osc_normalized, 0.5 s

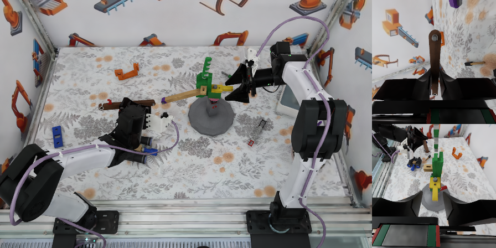R 394 -152 188, 6 96 -27, 100 -7 -2, 59. L 363 187 151, 94 0 -35, -35 6 -93, 18. Camera -177 -3 948, 50 -1 -87, 0 -100 1

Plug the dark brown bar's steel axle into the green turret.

[0.048, 0.141, -0.083, -0.025, -0.029, -0.047, -0.30, 0.000, 0.000, 0.000, 0.000, 0.000, 0.000, 1.00]
